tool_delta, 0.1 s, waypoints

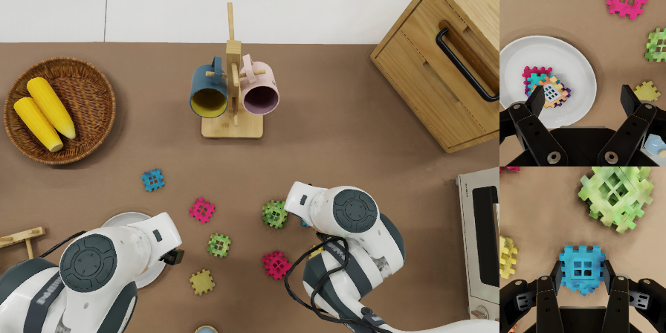R 160 893 12, -3 100 0, -38 -1 93, 51. L -208 795 -57, -2 100 -1, 95 2 -30, 87. Camera 911, 1 99 15, 100 -1 0

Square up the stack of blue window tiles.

R498498495500500506491 L500501501500501500500
